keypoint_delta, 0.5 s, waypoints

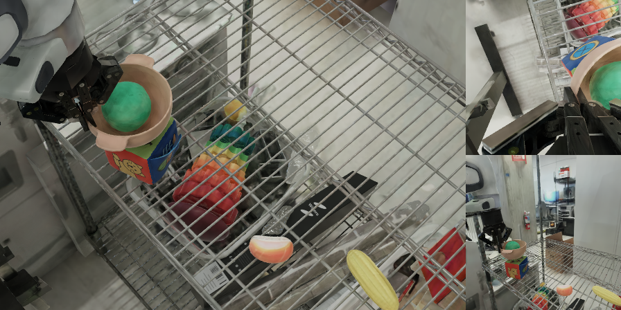R -189 695 460, 5 100 4, 88 -6 46, 5. Camera 842, 0 86 50, 100 0 0

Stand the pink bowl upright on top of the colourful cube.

R503500504506500502497500497
